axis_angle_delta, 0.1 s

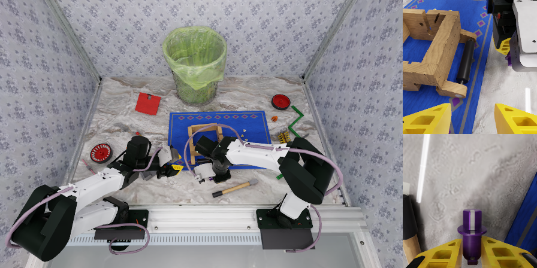R 162 -61 37, -3 6 -100, 96 27 -1, 14. L 197 90 97, 23 -85 -47, -97 -25 -1, 35. Camera -112 -2 853, 50 0 -87, 0 -100 -1

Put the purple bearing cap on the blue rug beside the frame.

right position: 0.2 0.0 0.1; rotation: 0.04 -0.89 -0.45 1.3; gripper: 0.0
left position: 0.0 0.0 0.0; rotation: -0.55 0.30 -0.78 0.1; gripper: 3.5
